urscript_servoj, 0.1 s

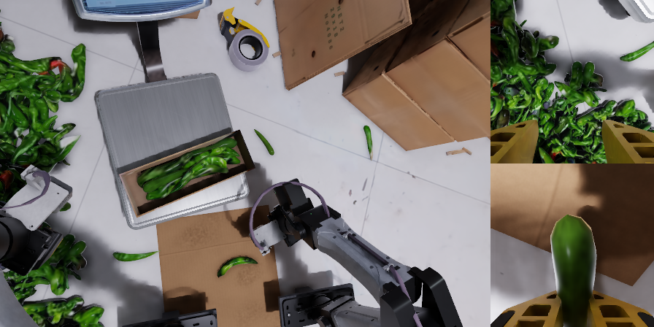R joints 17 104 41 -32 0 -99, 217 -117 44, -9 -2 -100, 90 43 -9, 12. L joints 37 108 102 -85 0 73, 278 396 268, -1 0 -100, -59 -81 0, 45. Camera 314 177 851, 9 -26 -96, -9 -96 25
servoj([0.2939, 1.8214, 0.7121, -0.5560, -0.0009, -1.7192]) # right
rq_move(222) # right
servoj([0.6467, 1.8815, 1.7853, -1.4830, 0.0015, 1.2773]) # left
rq_move(133) # left

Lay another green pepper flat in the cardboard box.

servoj([0.4129, 1.7210, 0.9079, -0.7492, 0.0018, -1.4804]) # right
rq_move(236) # right
